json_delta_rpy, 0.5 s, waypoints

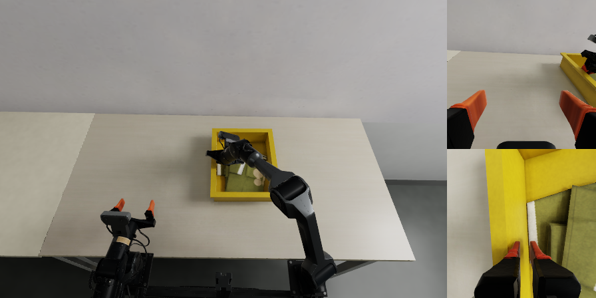R 435 25 65, 30 33 -89, 1 -94 -34, 15. L 178 298 173, 97 -3 -23, -2 -100 7, 100. Camera -138 0 996, 56 1 -83, 5 -100 2

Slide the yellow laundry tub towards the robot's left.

{"right": {"position": {"x": -14.1, "y": 104.1, "z": 3.6}, "rotation": {"roll": 0.9, "pitch": -1.1, "yaw": 1.3}, "grip": 0.16}, "left": {"position": {"x": 0.0, "y": 0.0, "z": 0.1}}}
